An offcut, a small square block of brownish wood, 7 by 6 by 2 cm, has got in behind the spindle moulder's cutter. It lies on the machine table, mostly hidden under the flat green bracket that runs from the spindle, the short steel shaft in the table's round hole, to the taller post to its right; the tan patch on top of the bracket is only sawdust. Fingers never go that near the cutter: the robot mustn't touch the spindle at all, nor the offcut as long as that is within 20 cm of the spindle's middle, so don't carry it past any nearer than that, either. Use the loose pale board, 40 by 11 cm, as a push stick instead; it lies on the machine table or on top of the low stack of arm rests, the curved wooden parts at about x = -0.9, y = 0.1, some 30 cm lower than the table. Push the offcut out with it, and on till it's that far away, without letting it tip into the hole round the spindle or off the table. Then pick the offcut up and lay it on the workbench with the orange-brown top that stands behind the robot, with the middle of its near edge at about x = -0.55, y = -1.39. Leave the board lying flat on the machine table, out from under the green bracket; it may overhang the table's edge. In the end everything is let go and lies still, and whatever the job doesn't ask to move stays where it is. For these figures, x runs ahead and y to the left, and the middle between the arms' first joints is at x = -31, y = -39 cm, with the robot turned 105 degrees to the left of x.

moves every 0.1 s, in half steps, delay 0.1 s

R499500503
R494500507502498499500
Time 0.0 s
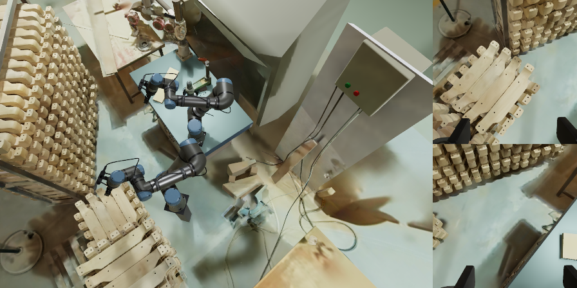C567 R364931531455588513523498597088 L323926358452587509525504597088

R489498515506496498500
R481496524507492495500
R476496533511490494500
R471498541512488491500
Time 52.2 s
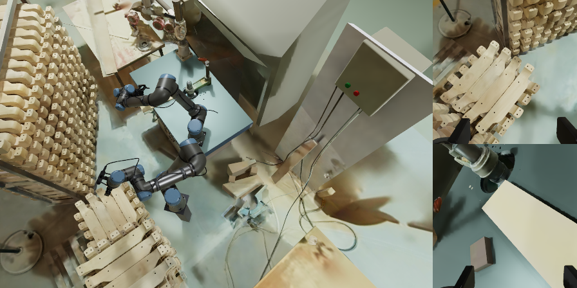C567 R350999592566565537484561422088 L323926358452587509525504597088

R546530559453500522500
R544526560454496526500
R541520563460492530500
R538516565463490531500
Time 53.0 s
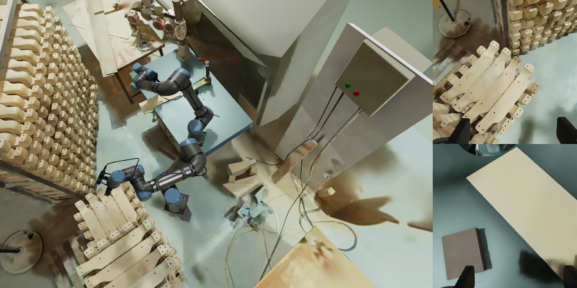C567 R364999616536593502482509402088 L323926358452587509525504597088

R532488563489480534500
R529486560493480533500
R530482555496482529500
R527484548499482526500
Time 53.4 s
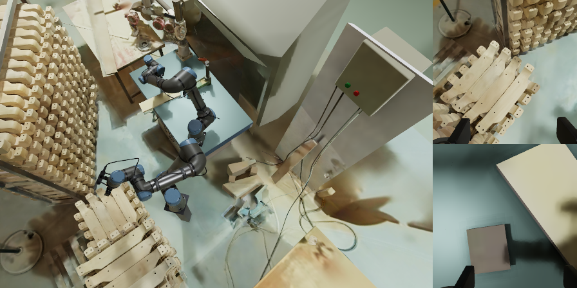C567 R370999627515599498493499400088 L323926358452587509525504597088

R524482540501484521500
R519484533502488516500
R516486524501490513500
R510490515501494508500
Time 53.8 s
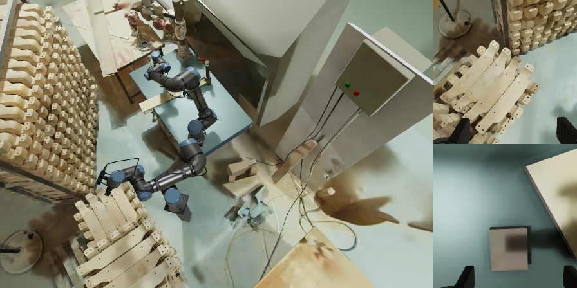C567 R374999635503600499503499400088 L323926358452587509525504597088

R504494505
R500496500
hold
R499496498
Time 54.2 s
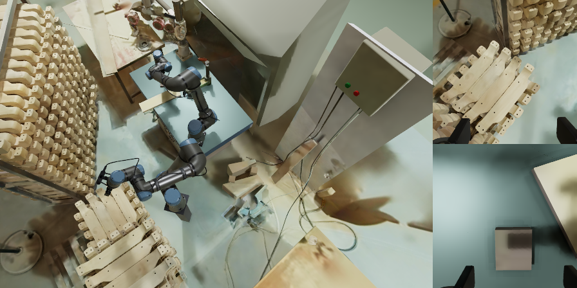C567 R375999636500600500505500400088 L323926358452587509525504597088

hold
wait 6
R498532501
R499602503
R504666499
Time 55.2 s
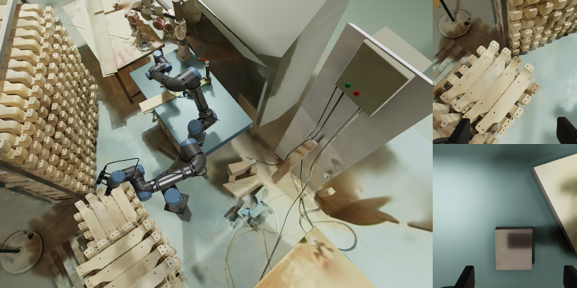C567 R375999636500600500505500400088 L323926358452587509525504597088

R508656493
R508584493
R506526498
R502504499
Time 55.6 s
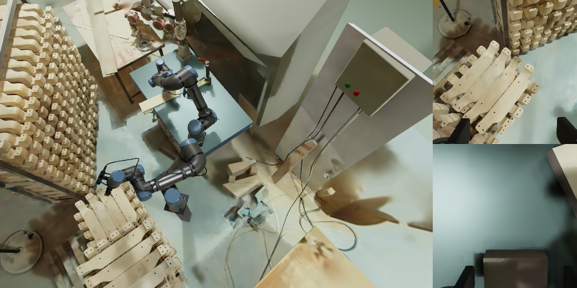C567 R375999635500600500505500400088 L323926358452587509525504597088

R502504499
R502504499
R502504499
R502504499
R502504499
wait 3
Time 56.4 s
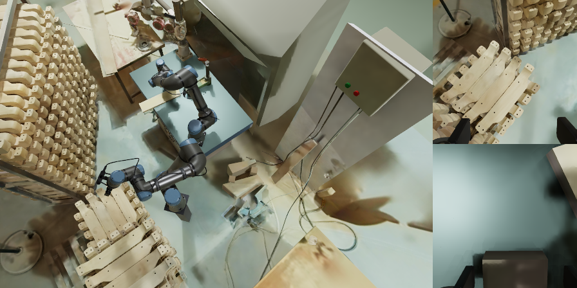C567 R376999635500600500505500400088 L323926358452587509525504597088

hold
R501500502500500500460
R501500502500500500460
R500500500500500500460
R498498501500500500460
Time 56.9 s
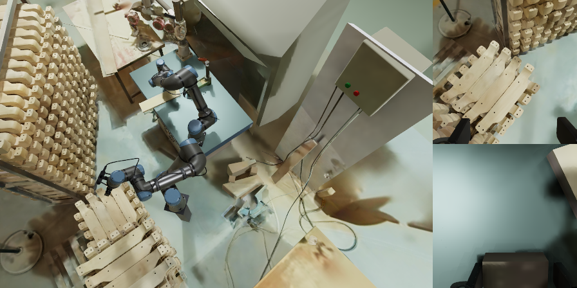C567 R376999635500600500505500400066 L323926358452587509525504597088

R498498501500500500460
R498498501500500500460
R498498501501500502460
hold
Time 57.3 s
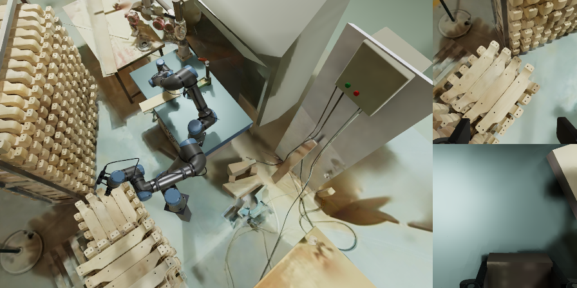C567 R376999635500600500505500400060 L323926358452587509525504597088

hold
hold
hold
R500464500
R500428500
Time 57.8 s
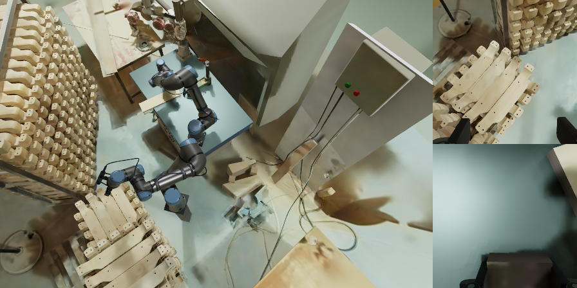C567 R376999635500600500505500400060 L323926358452587509525504597088

R495392482
R492384462
R492422467
R496468484
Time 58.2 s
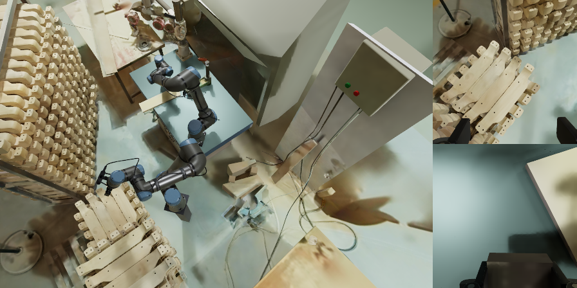C567 R375999631500600500505500400060 L323926358452587509525504597088

hold
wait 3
R489496489499498498490
R463482459499492498490
R427460410500482500490
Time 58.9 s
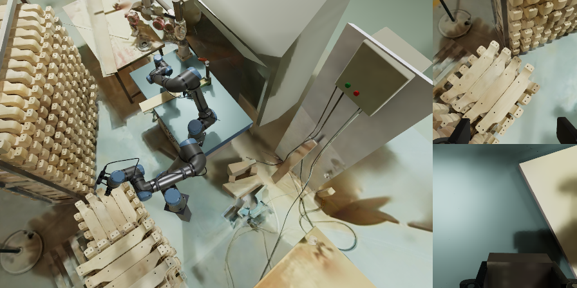C567 R374999629500600500505500400060 L323926358452587509525504597088

R397438359501474502490
R384426313501466502490
R385422276500460500490
R402420248500456500490
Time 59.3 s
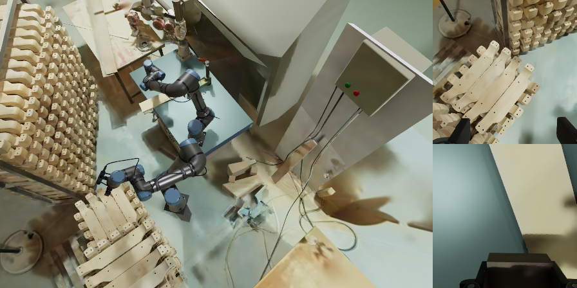C567 R356999602500600500523500403060 L323926358452587509525504597088

R426422233500454500490
R459426229500452500490
R489436239500452500490
R518448260501454502490
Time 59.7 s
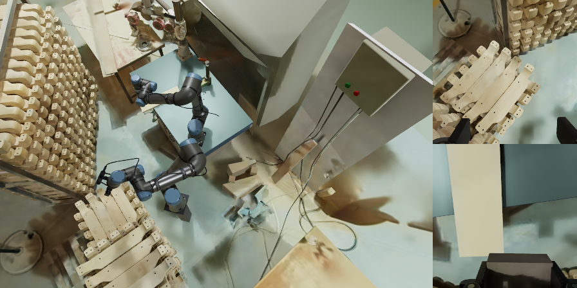C567 R344990554500600500550499414060 L323926358452587509525504597088

R535460288501456502490
R548468321501460502490
R549478359500468500490
R545486399500476500490
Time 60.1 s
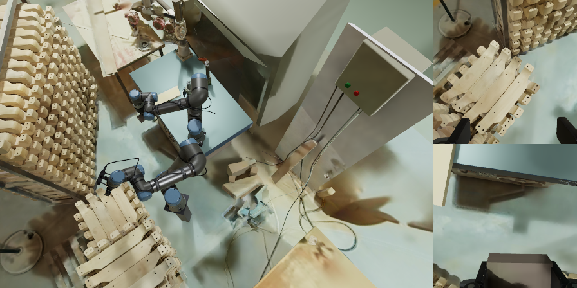C567 R350983516500600500572500430060 L323926358452587509525504597088

R529492442500486500490
R514496475500494500490
R502498495
hold
